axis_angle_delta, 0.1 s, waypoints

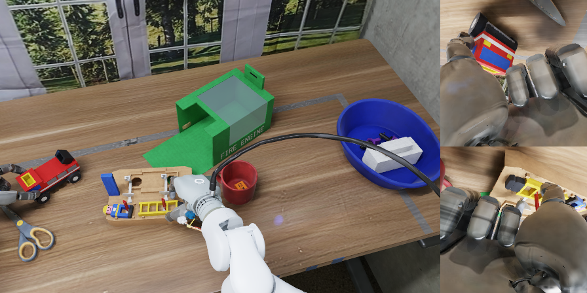R 490 48 60, 18 27 -94, -92 38 -7, 36, tips -59 -139 234, -55 -184 235, -23 -142 136, -2 -144 133, 17 -151 126. L 649 373 44, 12 -53 -84, 92 38 -11, 52, tips -83 133 221, -85 198 222, -45 148 126, -24 150 123, -4 157 116. Camera 39 67 852, 59 -17 -79, -28 -96 0

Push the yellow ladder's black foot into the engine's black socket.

right position: 0.3 0.0 -0.7; rotation: 0.30 -0.67 -0.68 0.3; gripper: 3.8; thumb: 0.0 -0.1 0.0; index: 0.0 0.1 0.0; middle: 0.0 0.0 0.0
left position: 0.1 0.0 0.1; rotation: -0.53 -0.82 -0.23 0.5; gripper: 0.6; thumb: 0.0 -0.1 0.0; index: 0.0 0.0 0.0; ring: 0.0 0.0 0.0
